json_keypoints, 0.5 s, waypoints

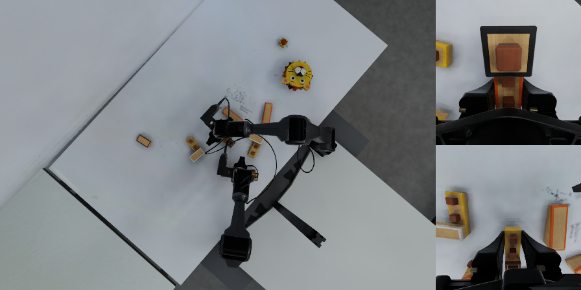R 354 -29 38, 1 1 -100, -1 -100 -1, 31. L 178 47 17, 0 0 -100, -52 86 0, 31. Camera 284 52 1340, 3 -3 -100, -75 -66 0
{"right": {"points": [352.7, -30.3, 158.1, 354.2, -3.3, 38.4, 353.5, -53.9, 37.7]}, "left": {"points": [177.8, 47.0, 136.8, 164.3, 69.0, 16.9, 190.8, 25.1, 16.8]}}

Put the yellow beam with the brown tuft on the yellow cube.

{"right": {"points": [379.4, -182.4, 274.4, 407.5, -138.7, 165.7, 401.7, -156.6, 158.9]}, "left": {"points": [178.9, 47.0, 148.8, 173.6, 54.4, 28.7, 183.8, 37.2, 28.9]}}
